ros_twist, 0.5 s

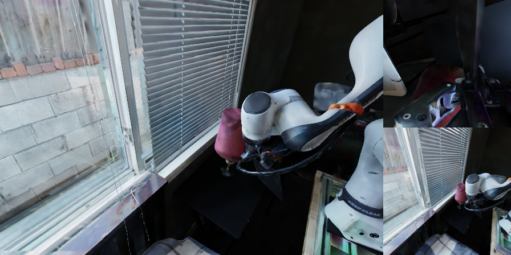R -55 360 294, 51 -2 -86, -80 36 -48, 8. Camera -692 251 781, 71 48 -52, 58 -82 4

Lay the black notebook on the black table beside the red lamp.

twist: {linear: {x: -0.097, y: 0.049, z: -0.064}, angular: {x: -0.12, y: -0.28, z: 0.26}}
gripper: {position: 0.000}
